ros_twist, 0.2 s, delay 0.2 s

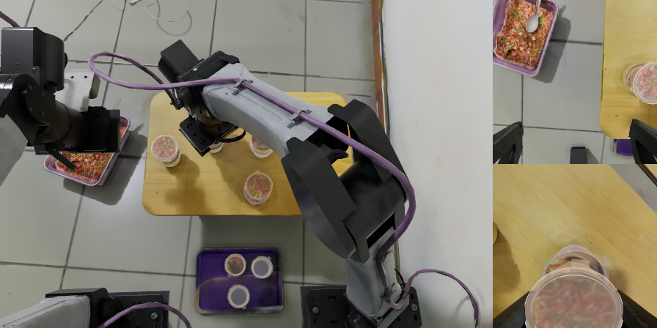R 336 39 59, 10 6 -99, 63 -78 1, 52. L 295 234 159, 25 1 -97, 1 -100 -1, 75. Camera 58 -12 717, 31 -2 -95, -3 -100 1

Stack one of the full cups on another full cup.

right_twist: {linear: {x: -0.013, y: -0.015, z: 0.051}, angular: {x: -0.02, y: 0.02, z: -0.03}}
right_gripper: {position: 0.075}
left_twist: {linear: {x: 0.000, y: 0.000, z: 0.000}, angular: {x: 0.00, y: 0.00, z: 0.00}}
left_gripper: {position: 0.075}
